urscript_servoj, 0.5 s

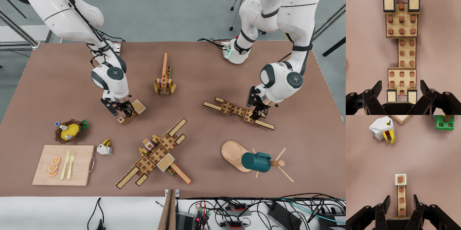R joints 4 19 24 -128 -38 144 103, 503 -298 89, 17 -19 -97, -71 -70 1, 60. L joints -45 14 42 -138 -16 148 121, 500 521 92, 1 1 -100, -93 37 -1, 89. Camera 827 28 939, -34 -2 -94, 0 100 -2
servoj([0.0701, 0.3317, 0.4162, -2.2327, -0.6585, 2.5078, 1.7994]) # right
rq_move(85) # right
servoj([-0.7926, 0.2425, 0.7353, -2.4042, -0.2714, 2.5895, 2.1067]) # left
rq_move(1) # left

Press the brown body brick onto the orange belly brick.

servoj([0.0815, 0.3698, 0.3972, -2.2180, -0.7027, 2.5275, 1.8325]) # right
rq_move(86) # right
rq_move(0) # left
